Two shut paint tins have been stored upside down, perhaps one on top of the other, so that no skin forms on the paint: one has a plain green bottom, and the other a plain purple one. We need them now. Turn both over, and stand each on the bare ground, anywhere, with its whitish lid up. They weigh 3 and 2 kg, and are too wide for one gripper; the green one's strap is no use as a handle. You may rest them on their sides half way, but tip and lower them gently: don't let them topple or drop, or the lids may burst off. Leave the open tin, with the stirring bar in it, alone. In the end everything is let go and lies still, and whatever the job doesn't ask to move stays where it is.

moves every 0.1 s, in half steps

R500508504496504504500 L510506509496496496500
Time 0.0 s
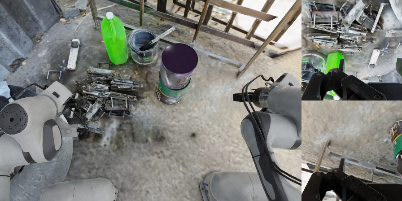C568 R601685333499589546400501495088e591638183 L420683326497588548400499495087e440639176

R500516508491508510500 L519510517490492491500
R499530518481516517500 L538520532483484481500
R498540526474520525500 L553524547477478475500
R498546536466526532500 L570530562470474468500
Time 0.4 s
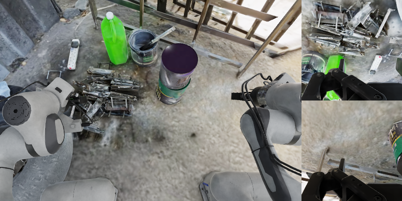C568 R600690334495591540400494502088e591633189 L424687328501590543401507488087e440633182

R499550544460530536500 L580534573464470464500
R499552548456532537500 L587536579460468460500
R497554552454534539500 L589536581458468459500
R493554554454534539500 L589536581456468459500
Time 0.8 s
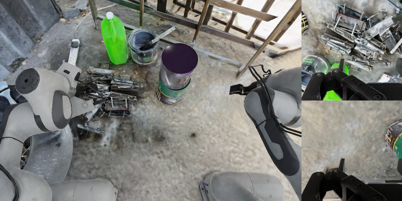C568 R600700339483596524405478520088e593622205 L435693338514595529407522471087e438621200

R489552553454532539500 L589536581456468459500
R487550555454532539500 L589534580456468459500
R485550555454532539500 L589534580458466459500
R483548557454532539500 L590532578458466459500
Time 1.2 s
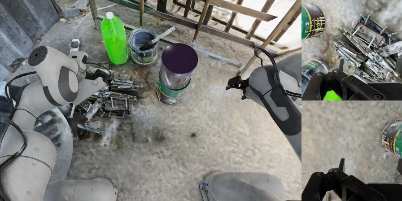C568 R598709345468594509415467541088e595614226 L448700348530594513419533451087e436613221

R482548559456532539500 L590532576458466459500
R480548561456534539500 L590532574460468460500
R480548561456534537500 L588530573460468460500
R478548563454532537500 L588530573460468460500
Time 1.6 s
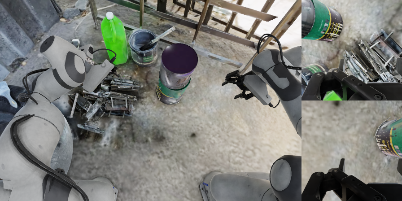C568 R596718352450587497431462561088e597612248 L461706357547588503436537432087e436612241

R474546565456532537500 L588530571460468460500
R472546566456532539500 L590530572460468460500
R470546568456532539500 L590530570460468460500
R468546568456532539500 L592528568460468460500
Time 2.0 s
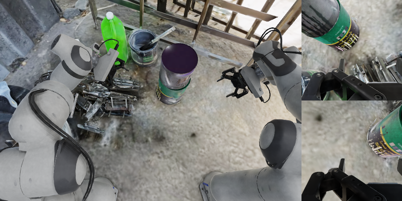C568 R591726359434574490450465579088e597616268 L474712366565576497456533416087e437614258

R468544570456532537500 L592528568460468460500
R466542572456532537500 L594528564460468460500
R464540574456532539500 L596528562462468460500
R455538577456532539500 L601528558462470460500
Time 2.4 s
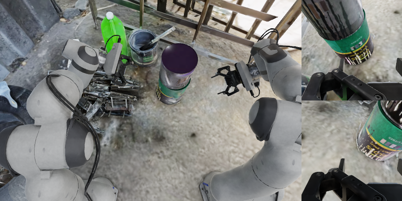C568 R584734368420558489470475592088e598624286 L487717374580560497478524405087e439619271

R447538579456532539500 L603526554462470460500
R441532579460528538500 L599522546464472462500
R437526574464526536500 L594520540468474464500
R442516567468522530500 L580512531474478470500
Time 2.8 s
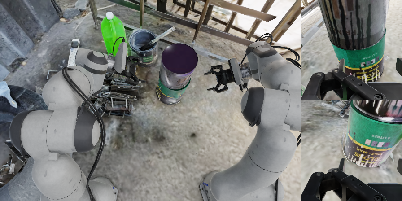C568 R576740376410544492486488598088e599633298 L500722379589546500494511401087e440624281

R448506561472518526500 L567506524477482475500
R461496548479514521500 L551500517483488483500
R472490540485510517500 L537496514487490487500
R486484527489506513500 L525492512492494492500
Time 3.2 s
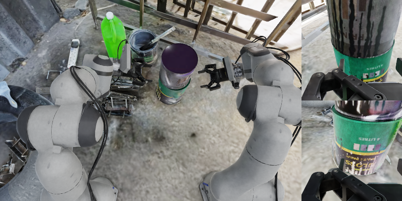C568 R568744383406535495494498600088e599639304 L508725381593536503503501400087e442627285

R495482520493504510500 L515490511494496494500
R501480516496504508500 L510490509
R501480512496502508500 L508490508
R501480512496502508500 L508490506
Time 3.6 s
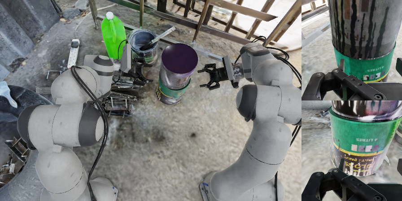C568 R568744383406534496495499600088e599639305 L509725382593535504504500400087e442627285

R499482510496502508500 L508490506
R499482510496502508500 L508490506
R499482510496502508500 L508490506
R499482510496502508500 L508490506
R499482510496502506500 L508490504
R499484510498502506500 L506494502
R499486510 L504498500
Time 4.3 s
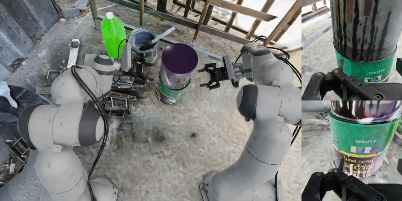C568 R568743384406533496495499600088e599640305 L509724382594535504504500400087e442627285

R500488508
R500488506
R500490506
R500490506
R500490506
R500490506
R500490506
R502490506
R502494504
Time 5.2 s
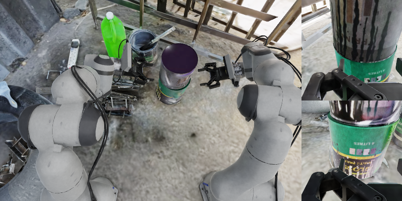C568 R568742384405531496496499600088e600640305 L510724382594534504504499400087e442627286

hold
hold
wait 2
R470498496498500502500 L518502497
R442496493 L534504496
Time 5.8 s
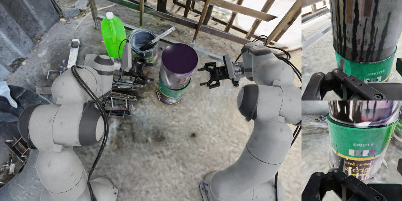C568 R568742385405531496496500600088e600640305 L510724382594534503504499400087e442627286

R430498492 L548506497
R432504490 L554510501
R447508489 L548510505
R461510490500502494500 L542510509
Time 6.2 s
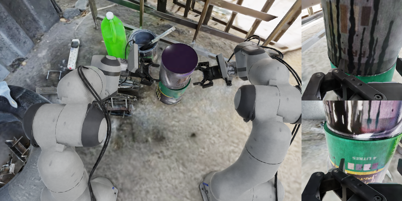C568 R557741385404527494494501600088e597640305 L519723381595532502502499400087e444628286

R477508491500504494500 L534506506502498504500
R489508491500504492500 L528504504502500504500
R494508492500504492500 L532502498500502502500
R492508492500504492500 L540500494
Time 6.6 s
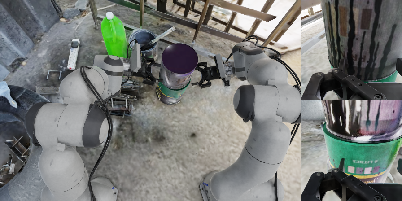C568 R555741384404527494494501600088e597640305 L521723382594533503503499400087e445628286

R492508492500504492500 L547500493
R492506492500504492500 L553500491
R494506494500504492500 L557500491
R494506494500504492500 L561502492
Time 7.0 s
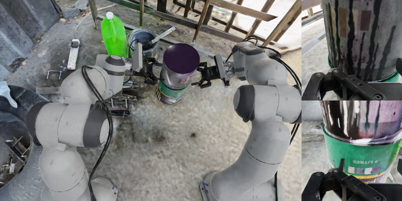C568 R555741384404527493494501600088e597640305 L523723382594533502503499400087e446628286

R494506494502504492500 L562502494
R494506494502504492500 L562504494
R494508494502504492500 L562504496
R494508494502504492500 L560506496
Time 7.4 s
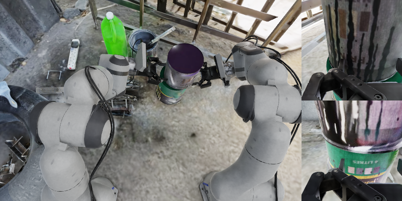C568 R555741384404527493494501600088e597640305 L527722381595533502503499400087e447629286

R494508494502504492500 L558508495
R494508492502504492500 L558508495
R494508492502504492500 L558510495
R494504492502504492500 L560510496
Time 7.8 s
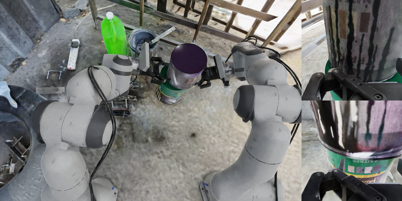C568 R555742384404528494494502600088e596640305 L532722382595532502502499400087e448629287

R496500492502504494500 L560510496
R496498492502502494500 L560510496
R498498492502502494500 L554510495
R500498492502502494500 L546510495
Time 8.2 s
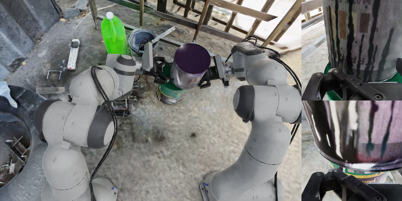C568 R555742385404528494495501600088e596640305 L535722382595532502502499400087e449630287

R502496492502502494500 L514510501
R504494492502502494500 L486510507502496506500
R505494490 L480492505502496506500
R505494486 L476474503502496506500
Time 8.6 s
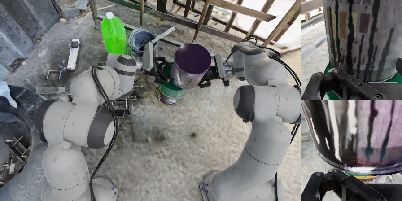C568 R555741385404528495495501600088e596639305 L536722382595532502502499400087e450629287

R505494482 L474446498502496506500
R505496480 L472422494502498506500
R507496482 L473420490502498506500
R507498482500502494500 L475424484500500506500
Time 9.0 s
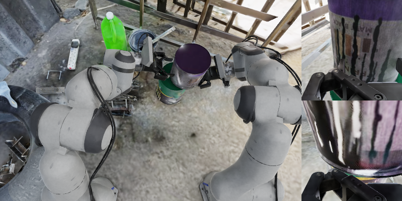C568 R555740384404528495495501600088e596638304 L535712383595532504504500400087e449627283

R507498484500502494500 L475436480500500506500
R507500484500502494500 L475450478500500506500
R507500486500502494500 L475462480500500506500
R507500488502502494500 L475470480500502506500
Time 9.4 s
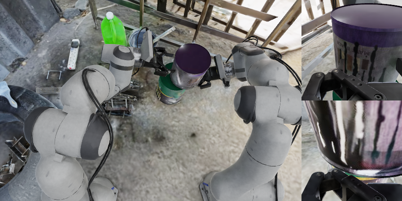C568 R555740383404528495495501600088e596638304 L535704384595532504505500400087e448624279

R507500490502502494500 L475478482500502506500
R506498492502502494500 L475482484500502506500
R506498494502502494500 L475482486498502506500
R506498496502502494500 L475482488498502506500
